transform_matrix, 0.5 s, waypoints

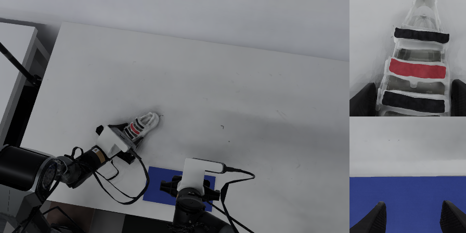R 205 -22 91, 45 1 -89, 0 -100 -2, 43. L 326 174 14, 71 -48 -51, -54 -84 2, 60. Camera 85 -2 930, 33 6 -94, 17 -99 0
right matrix: 0.894 -0.002 0.448 0.205 -0.009 -1.000 0.014 -0.022 0.448 -0.017 -0.894 0.091; gripper: 0.043
left matrix: 0.440 -0.545 0.714 0.326 -0.263 -0.838 -0.477 0.174 0.858 0.022 -0.512 0.014; gripper: 0.060

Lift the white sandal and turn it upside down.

right matrix: 0.894 -0.002 0.447 0.205 -0.010 -1.000 0.014 -0.022 0.447 -0.017 -0.894 0.091
left matrix: 0.421 -0.560 0.714 0.326 -0.263 -0.828 -0.494 0.170 0.868 0.020 -0.496 0.019; gripper: 0.019
